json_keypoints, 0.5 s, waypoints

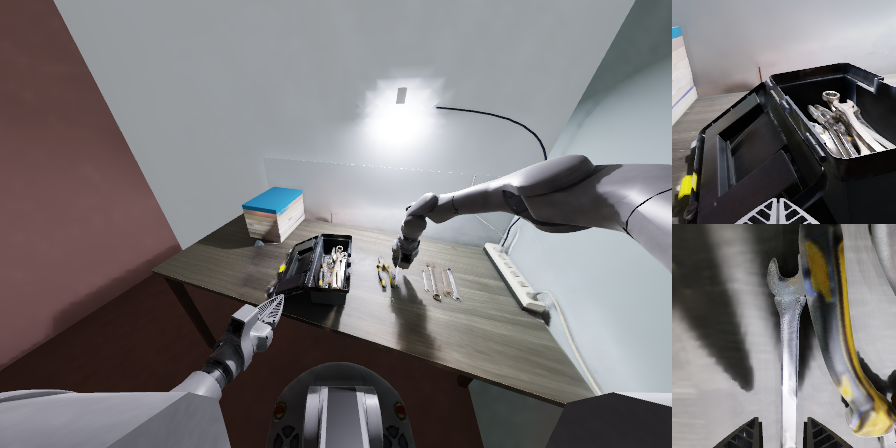R 533 -276 43, 33 -11 -94, 33 94 0, 23. L 280 201 130, 93 -25 -28, -30 -95 -14, 0. Base. Camera -119 25 652, 86 0 -51, 0 -100 1
{"right": {"points": [492.9, -262.5, 155.5, 525.9, -296.2, 43.2, 540.0, -255.8, 43.3]}, "left": {"points": [168.4, 231.1, 163.5, 276.7, 191.5, 129.0, 282.7, 210.4, 131.7]}, "base": [0.0, 0.0, 0.000]}

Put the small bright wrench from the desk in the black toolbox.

{"right": {"points": [495.4, -260.1, 131.0, 528.0, -294.4, 18.6, 542.3, -252.9, 18.7]}, "left": {"points": [168.5, 231.2, 163.7, 276.8, 191.5, 129.0, 282.7, 210.4, 131.7]}}
